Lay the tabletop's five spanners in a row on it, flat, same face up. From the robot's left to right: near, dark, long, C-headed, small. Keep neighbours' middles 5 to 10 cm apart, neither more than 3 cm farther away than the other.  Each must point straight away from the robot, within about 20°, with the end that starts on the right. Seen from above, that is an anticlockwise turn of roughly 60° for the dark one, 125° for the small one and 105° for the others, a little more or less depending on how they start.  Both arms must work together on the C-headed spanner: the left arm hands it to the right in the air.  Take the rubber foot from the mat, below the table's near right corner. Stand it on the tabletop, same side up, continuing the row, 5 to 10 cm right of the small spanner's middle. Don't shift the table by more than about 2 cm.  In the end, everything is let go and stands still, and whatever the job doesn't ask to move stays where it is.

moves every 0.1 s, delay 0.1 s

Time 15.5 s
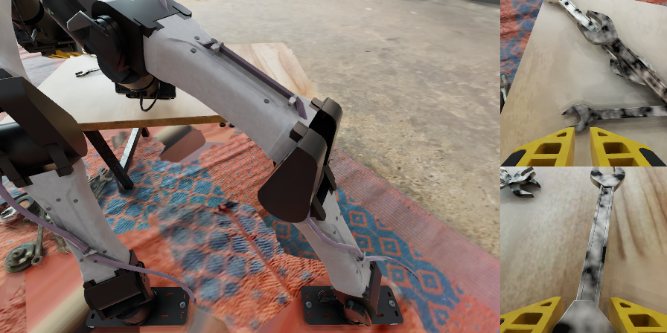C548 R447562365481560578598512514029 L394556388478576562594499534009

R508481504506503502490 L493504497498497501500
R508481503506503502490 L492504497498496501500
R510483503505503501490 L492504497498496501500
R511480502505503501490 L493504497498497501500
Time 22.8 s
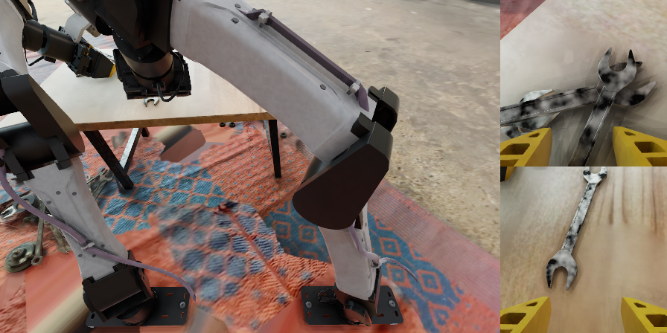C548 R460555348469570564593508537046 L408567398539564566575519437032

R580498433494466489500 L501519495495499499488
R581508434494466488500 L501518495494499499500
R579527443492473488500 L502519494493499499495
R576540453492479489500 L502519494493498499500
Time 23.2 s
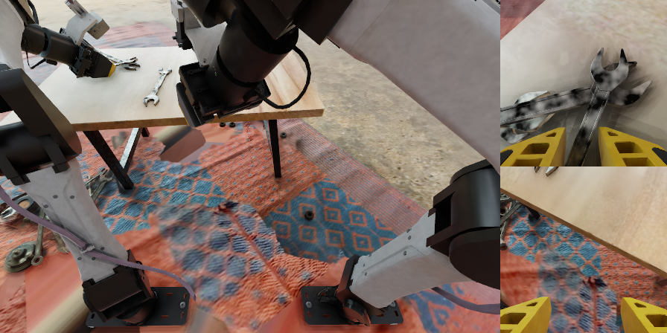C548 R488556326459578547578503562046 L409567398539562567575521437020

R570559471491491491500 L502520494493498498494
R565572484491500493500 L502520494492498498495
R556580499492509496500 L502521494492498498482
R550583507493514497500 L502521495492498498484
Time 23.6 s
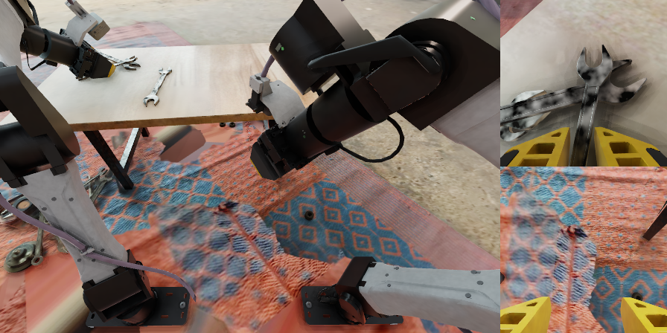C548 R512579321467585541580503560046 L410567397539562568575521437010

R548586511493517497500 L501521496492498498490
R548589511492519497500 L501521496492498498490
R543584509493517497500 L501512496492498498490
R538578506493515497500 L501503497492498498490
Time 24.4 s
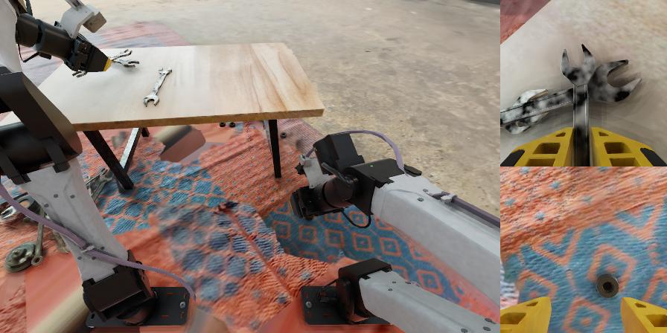C548 R535626329486591540596504527046 L411559395536563569577522440010

R506508497499501498500 L568476487491478496490
R508505498500502496500 L582479478490469496490
R508504498500502496500 L588481465491462497490
R507504497500502496500 L583485463492457497490
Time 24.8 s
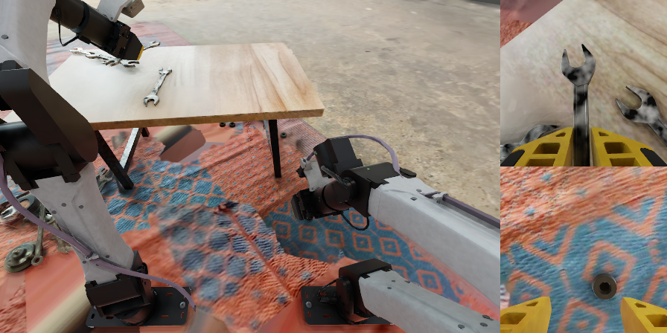C548 R535626330487591540597503526046 L441554391526569567586515451010

R506504497500501497500 L561498472492456498490
R506504497 L542509481492457499490
R505504497 L514511491494464501490
R504503497 L497504500499472501490
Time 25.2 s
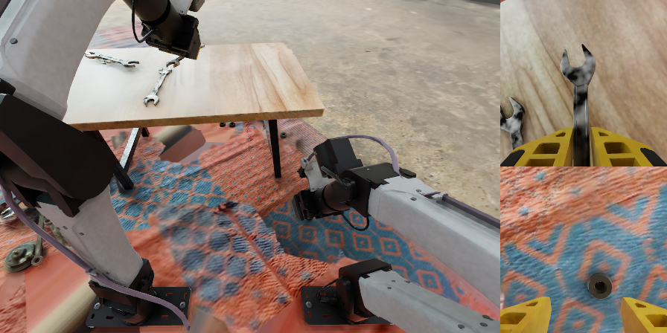C548 R536627330488591540597502525046 L466554381508576565596511475010

R504503497 L490504504500482501490
R504503497 L491506502498489501490
R504503497 L496510500496494501490
R504503497 L499513500495497501490
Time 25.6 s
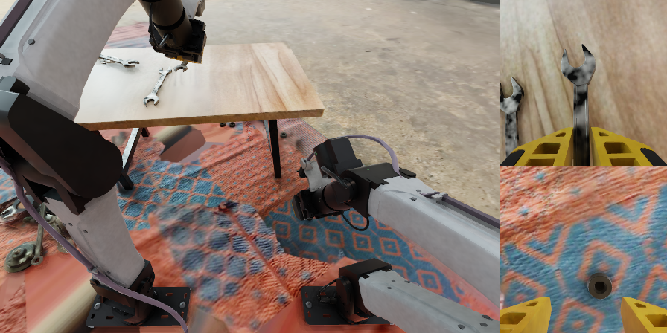C548 R536627330488591540597501525046 L464556381500577563599510487010

R504503497 L499509501497498501490
R504503497 L499507501498498501490
R504502498 L499506501498498501490
R503501499 L499507500498498501490
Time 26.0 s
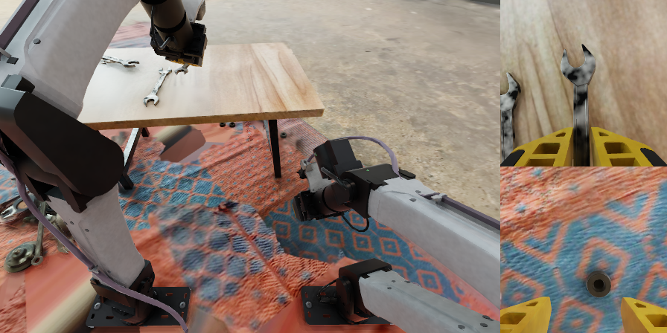C548 R537627329489591540597501525046 L464557381500578563599510488010

L499506501498498501490
L499506500498498502490
L499506501498498502490
L499506501498498502490
L499506501
L499505501
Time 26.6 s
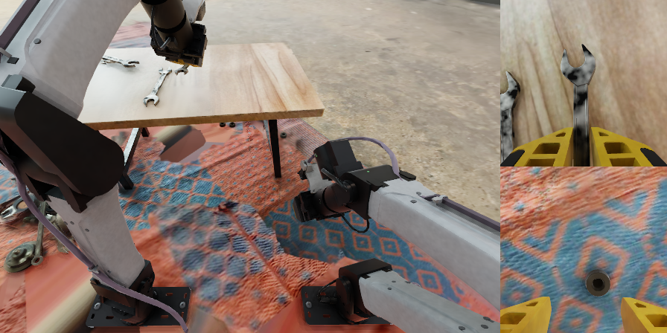C548 R537628329489591540597500525046 L464557381500578562599510488010

L499505501
L499505501
L499505501
L499505501
L499504501
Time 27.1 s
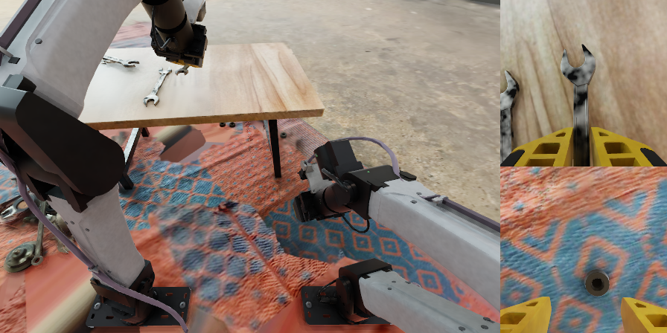C548 R537628329489591540597500525046 L465558381499579561599510488010

L498502501
hold
hold
hold
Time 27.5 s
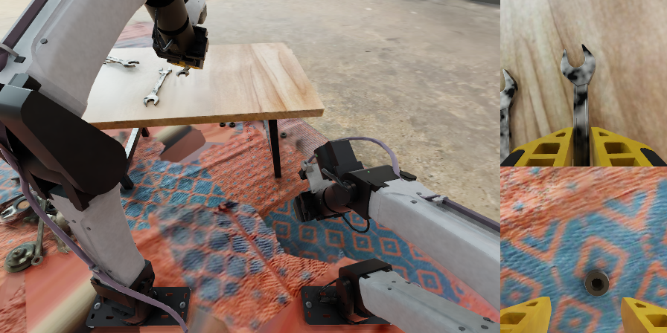C548 R537628329489591540597500525046 L464559381498579561599511489010

R502506501499502500500 L496502498502500499490
R504512502498503500500 L493504495504500499490
R506521504498505500500 L488509489505500498490
R506526504498505500500 L484505482508500498490
R505524501497504500500 L485500482508500498490
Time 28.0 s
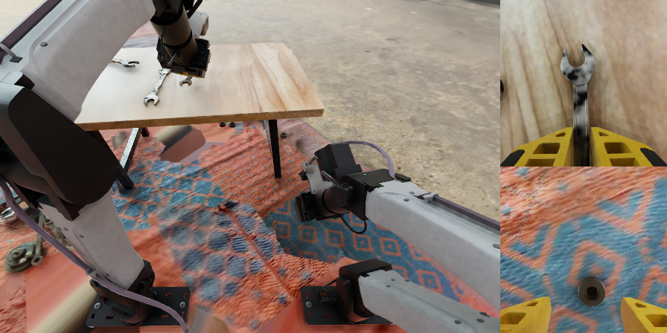C548 R538633331491591541598500522046 L464565382498577563599511490010

R503520499497503500500 L487499485506500498490
R501515500 L492502491503501499490
R501512499 L494505495
R501511499 L495502496
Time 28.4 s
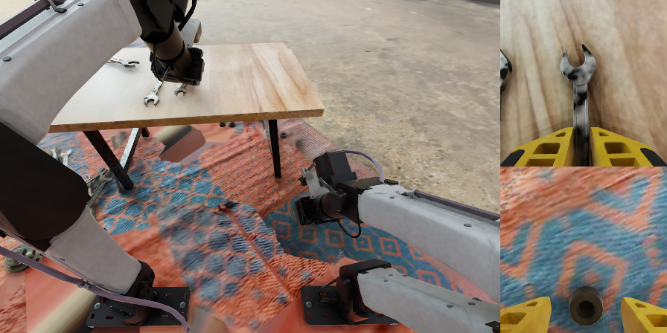C548 R539638331492591540598500520046 L462567379498575566599510491010

R500511499 L495499495
R500512499499501500460 L495499494501502500518
R500513498498501500460 L495500495501502500518
R500510497498501500478 L495492495501501500514
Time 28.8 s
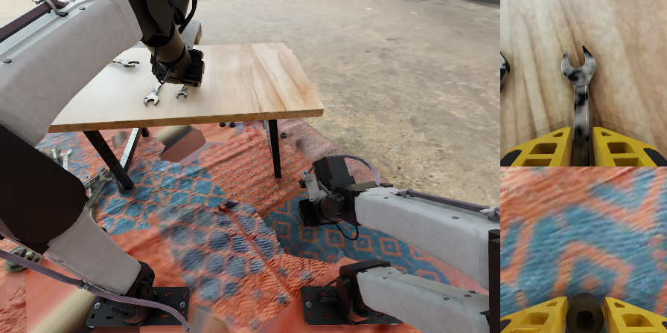C548 R539640332491590542598500520023 L462567379499574567599510491027

R500511494496501500478 L496486495
R501511492496501500478 L494470497
R501511492496501500490 L493455501502499499500
R501503491495501500490 L477455513506490498500
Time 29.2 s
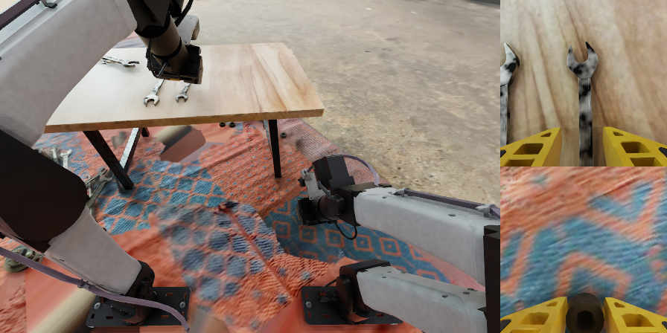C548 R539640333491590544598500520023 L461560377498575566599510491027

R500495491495500500490 L461465522508481497500
R501466493497501500490 L434482531509466495536
R502438499501502501490 L417492536511455494536
R507397513516506503490 L405500539513448492517
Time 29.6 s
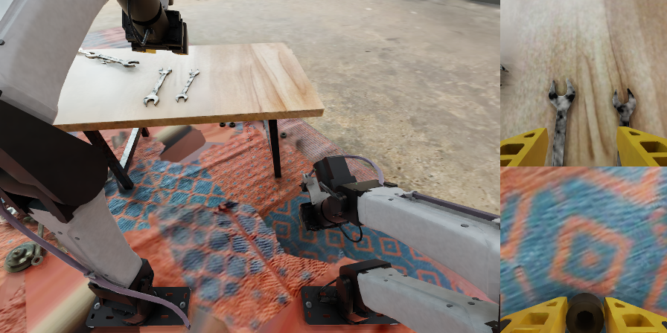C548 R541635325494594533598500520023 L445551386482569570598506520062

R514372519526510505490 L401502539515445492500
R513371514523509504490 L410504533514450493500
R508379511516506503490 L421505527514455494500
R497389519508501502490 L446505515510468496500
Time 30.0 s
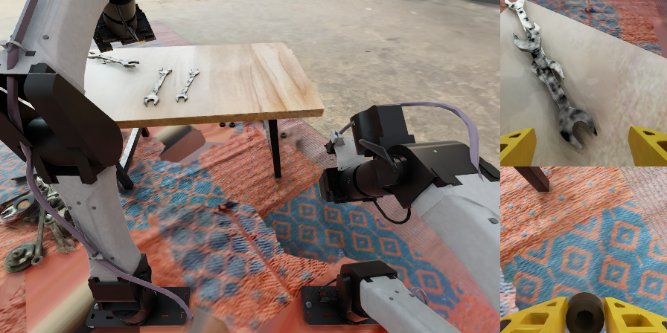C548 R545594328494584554599499511023 L417554400452563560575495566063

R491395528504499502490 L464502507508478497500
R478410552502496502490 L487500503505491497500
R468423570501494502490 L500498504504500497500
R459449583500492502490 L501499502502502498500
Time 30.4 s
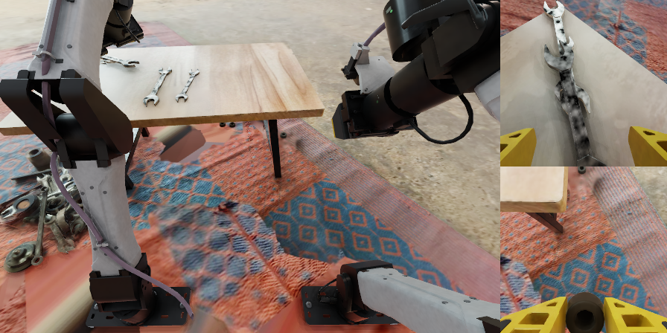C548 R541562342492584554599500515023 L410556403445562556564488576063

R457469588499492502490
R461488572499492502490 L500499498
R465494560501493502490 L500497497
R476496533501495502490 L500496497
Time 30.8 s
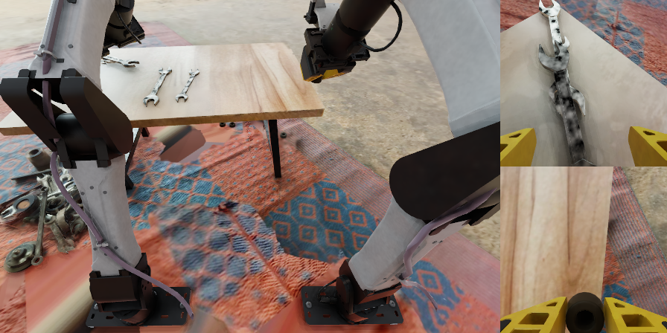C548 R530558370490586550598500521023 L411557404446562556565488575063

R483496516502496502490 L499496497
R490499503500497501490 L499496497
R492500500499498500490 L499496497
R492500500 L499496497
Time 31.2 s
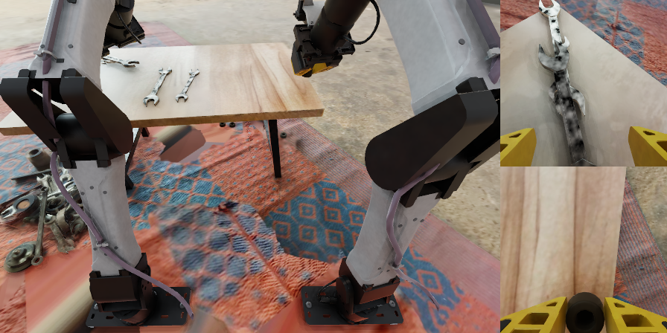C548 R529559374489586549598500522023 L411557404446562556565488575063

R491500501 L500496497
R491499502 L500496497
R491499502 L499496497
R491499502 L499496497
R491499502 L499496497
R491499502 L499496497
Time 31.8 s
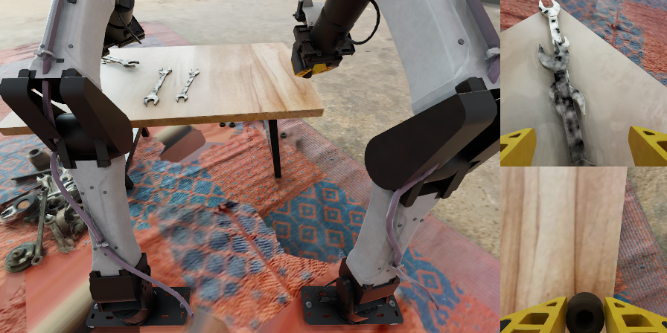C548 R528559374489586549598500522023 L411557404446562556565488575063

R492499501 L499496497
R495499500 L499496497
R497499500 L499496497
R497499500 L500496497
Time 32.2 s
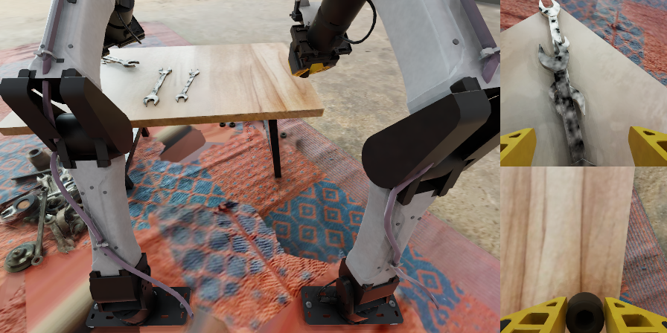C548 R527559374489586549597500523023 L411557404446562556565488575063

R497499500 L500496497
R497499500 L499496497
R497499500 L499496497
R497499500 L499496497
R498499500 L499496497
L499496497
L499496497
L499496497
L499496497
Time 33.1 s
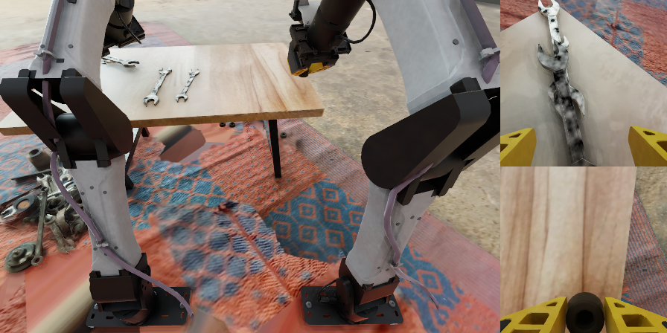C548 R527559374488586549597500524023 L411557404446562557565488575063

L499496497
L499496497
R499503501498500500490 L494499496501498498494
R499505501497500499490 L490503496500496496494
R499515501494500499490 L487511497499494495500
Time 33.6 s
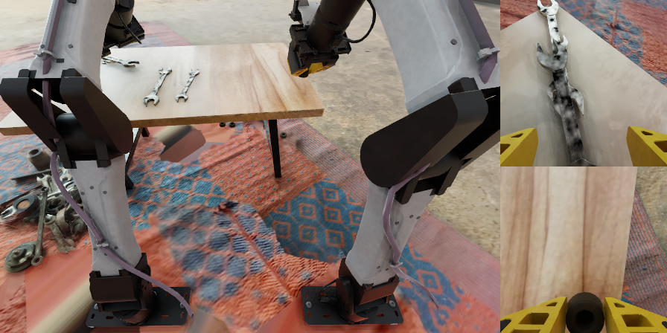C548 R527559374489587548597500524023 L411557403446563556564488576058

R500524500491501498490 L485516500499493494500
R500525499491501498490 L488525503496495494500
R500525499491501498490 L492531503494496495500
R500519499494501499490 L494522504496498496500
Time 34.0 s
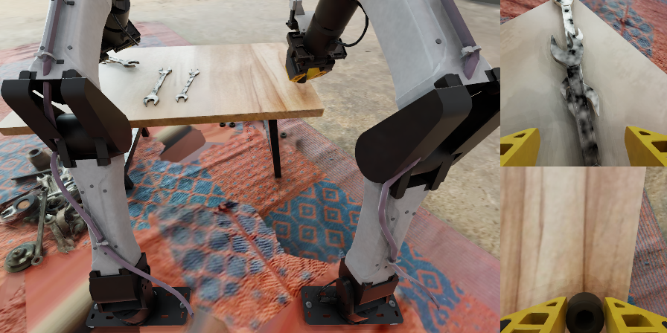C548 R526564375490590542597500524023 L408562402446567551560487579058

R501513498498501500490 L495514502497499497500
R501509498 L495512501497499498500
R502503496 L494514501497499498500
R502503494499501500518 L494514501
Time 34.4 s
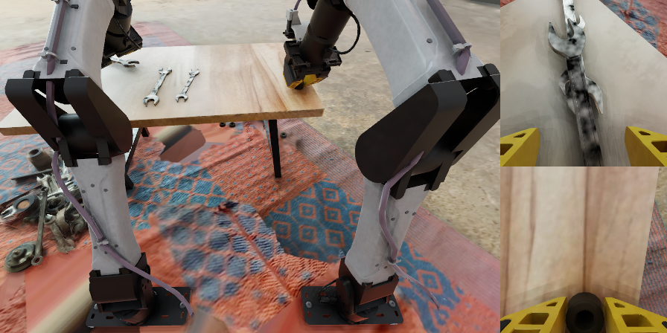C548 R526567376490591541597500524023 L408564403447568550559488580058

R502503494499501500518 L494517500
R502495494500501500514 L495514497
R503487495502501501500 L496510494
R503471495507501502500 L497511494498500498500
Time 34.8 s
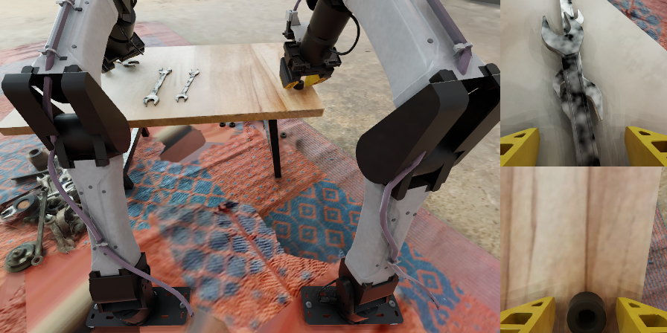C548 R526566374490591540597500524039 L408567404446568550559487580057

R502458499513501504500 L497511494497500498500
R502462500513501503500 L500510497495500499500
R502471499510501503500 L503509500494501500500
R503483498506501502500 L502507502495501500500
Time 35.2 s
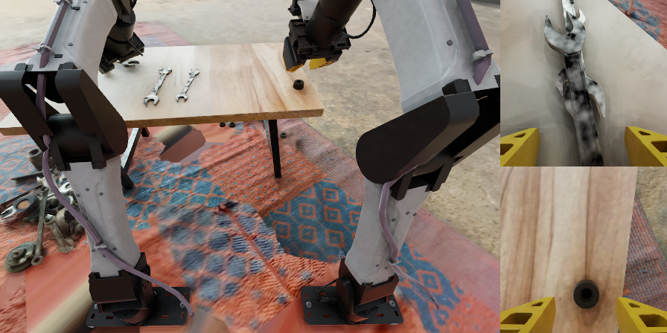C548 R526555375487585552597500524039 L408567402446569549559489580057

R502489497504500501500 L499507506
R503492497 L499507504
R503492497 L499507503
R503492497 L499507503
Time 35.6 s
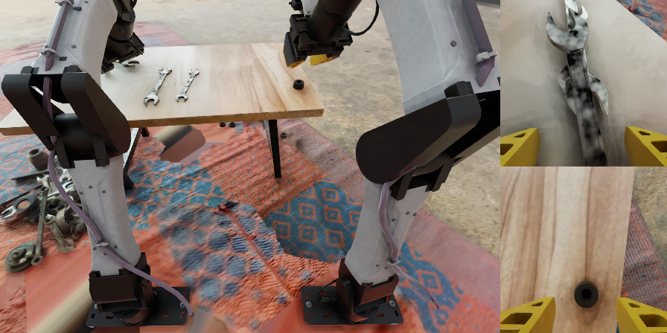C548 R526554375487584553597500524039 L408567403446569548559490580057

R503492497 L499507503
R503492497 L499507503
R503492497 L499507503
R503492497 L499507503
R503492497 L499507503
R503492497 L499507503
R503492497 L499507503
R503492497 L500507502
R502493497 L500507501
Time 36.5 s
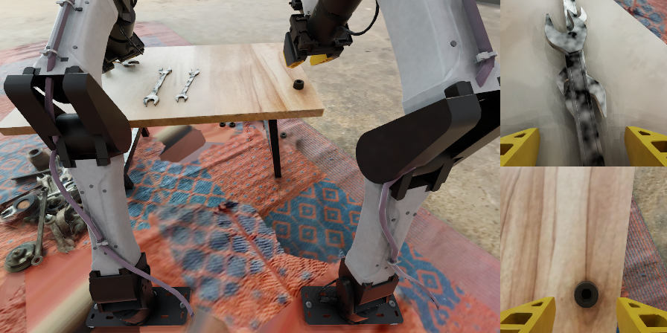C548 R526554375487584553597500524039 L408567403446569549559489580057

R501494497 L500507501
R501497499 L500507501
L500507501
R500503501 L500507501
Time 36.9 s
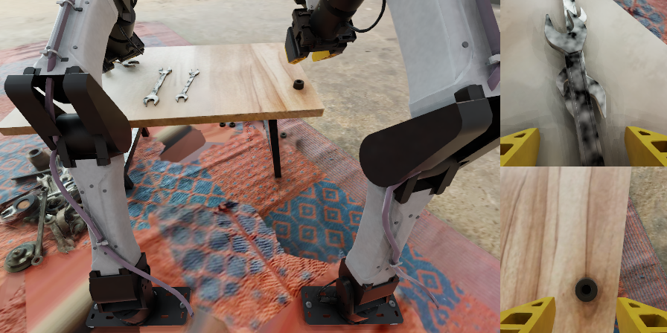C548 R526552374486582555597500524039 L408567403446569549559489580057

R500503501 L500507501
R500503501 L500507501
R500503501 L500507501
R500503501 L500507501
R500503501 L500507501
R500503501 L500507501
R500503501 L500507501
R500502501 L500511501498500499463
R500502501 L500515501498500499463
L500515500498500499479
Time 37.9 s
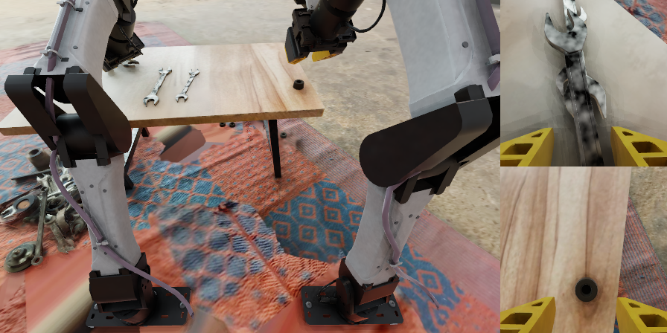C548 R526552374486582555597500524039 L407567404445568549558489580021

R500501501 L502515497497501499500
L503516496496501498480
R500500501 L503517497495502497482
R500502500500500500527 L504518497495502497487
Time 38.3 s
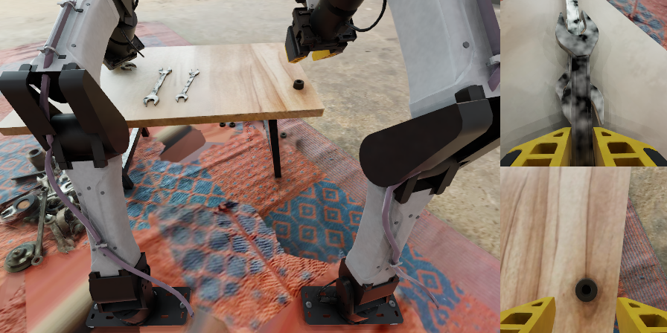C548 R526551374486582556597500524039 L407567404444566549558489581013

R500502501500500500527 L504518497495502497487
R500504500499500500513 L504508497495502497487
R500503499 L504499497496502497490
R500503499 L504478499503502500490
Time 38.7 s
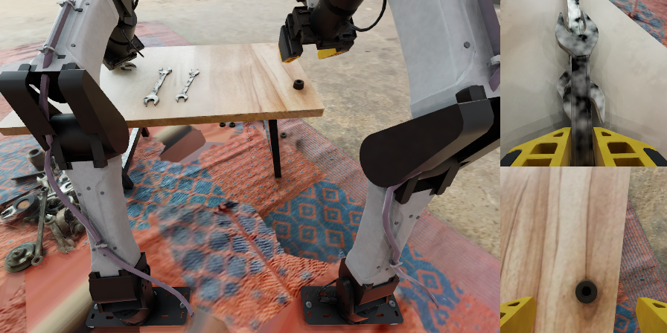C548 R526551374486582556597500524066 L407567403445569547558491581013

R500503499 L503460502512502502490
R498502499500497499500 L507451498512507505490
R495502499502494499500 L512447493510511507490
R492501499505489499500 L521451486503520509490
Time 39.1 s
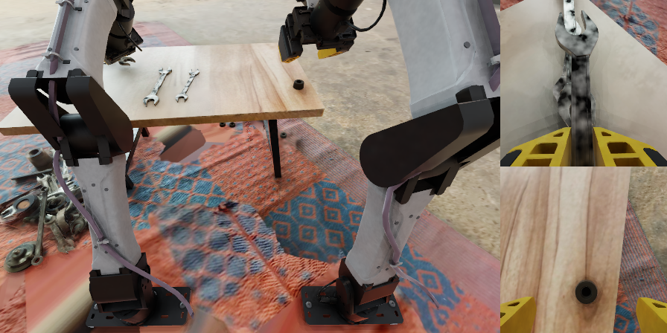C548 R526551375486581557597499525066 L408564405446566552561489578013

R489500497506484498500 L529450480500527510490
R485499495508479497500 L538453473503536514490
R482499496510475497500 L544460471506544517490
R478500496512469496500 L553469463505552522490
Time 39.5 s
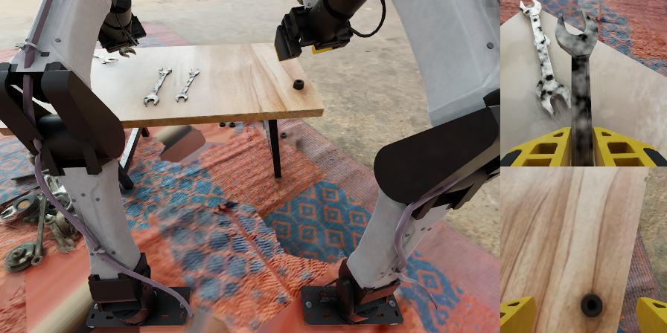C548 R522549376476574563591494541066 L417555402457559568583495556013

R474500495514465495500 L559472462506558525490
R473500495516462495500 L564477463506562527490
R474500495516461494500 L567480464507565528490
R474500495517460494500 L569480465508567528490
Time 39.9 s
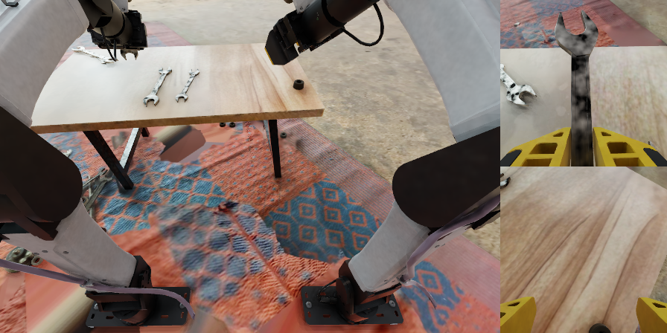C548 R514547376456563564571481567066 L433549392489550586599514504013

R472500495518459495500 L569479464511568527490
R472499495519459495500 L569477462513568526490
R472499495519458496500 L565479458513567525490
R472502498518459496500 L559473461516563522490
